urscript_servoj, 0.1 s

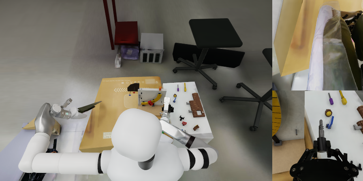R joints 16 36 -53 -109 -79 68 53, 471 -233 88, 79 -32 -52, -27 -95 18, 19. L joints -38 85 55 -82 -31 0 -66, 384 417 113, 19 -48 -86, 19 -84 51, 70. Camera -160 33 1250, 56 -1 -83, -4 -100 -1
servoj([0.2765, 0.6250, -0.9182, -1.9106, -1.3853, 1.1849, 0.9250]) # right
rq_move(187) # right
servoj([-0.6557, 1.4779, 0.9519, -1.4320, -0.5474, 0.0067, -1.1524]) # left
rq_move(0) # left

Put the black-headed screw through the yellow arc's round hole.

servoj([0.2530, 0.5645, -0.9523, -1.9233, -1.5410, 1.1554, 1.0152]) # right
rq_move(255) # right
